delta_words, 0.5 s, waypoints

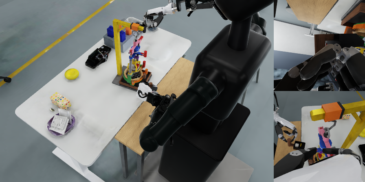R 61 751 1038, -55 57 -61, -75 -2 66, 11, tips -15 127 190, -16 167 199, -26 128 150, -48 134 143, -69 139 137. L 85 979 825, 47 24 85, -88 20 43, 19, tips 57 137 190, 60 178 201, 60 135 146, 80 139 136, 101 145 128. Camera 1143, 0 78 62, 100 0 0

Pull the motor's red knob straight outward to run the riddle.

R right 17 down 21 away 11 tipnear 3 cw 2 tipleft 2 open 17t500497501i500502501 L tipaway 0 close 19t500500500i500500500
